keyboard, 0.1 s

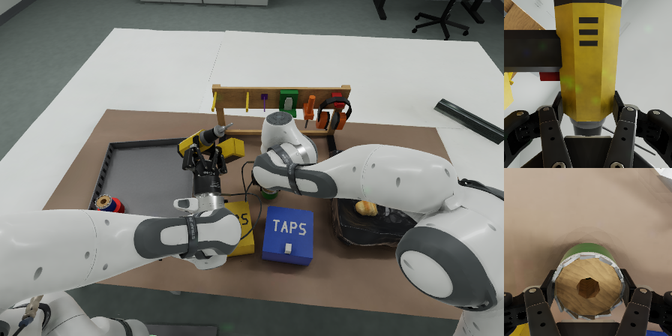R 58 820 496, -2 100 -2, 100 2 0, 66. L -146 563 503, -11 -33 94, -67 -67 -31, 55. Camera 866, -1 81 58, 100 1 0

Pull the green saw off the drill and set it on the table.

R> f4 x40 L> x41
